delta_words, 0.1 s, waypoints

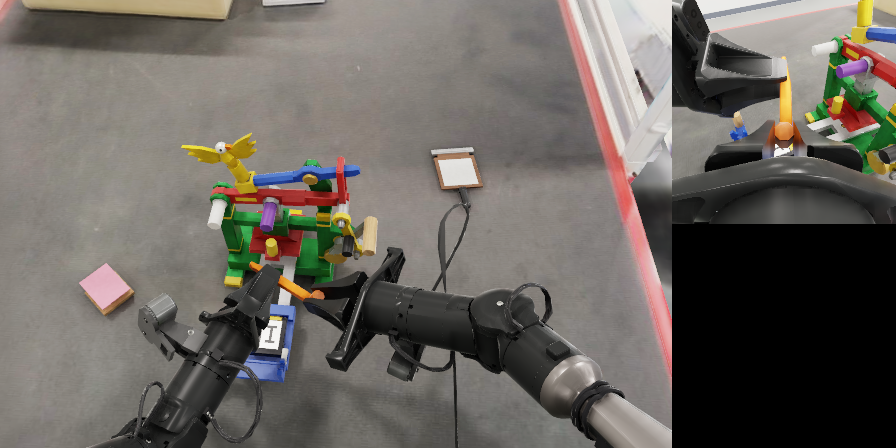R -21 595 293, -84 37 39, 43 5 90, 15. L -84 588 313, 42 6 91, -33 94 9, 22. Camera 795, 0 83 56, 100 0 0

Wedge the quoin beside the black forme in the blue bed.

R right 5 down 9 near 3 tipaway 0 close 15 L left 3 up 2 near 6 tipaway 0 open 1
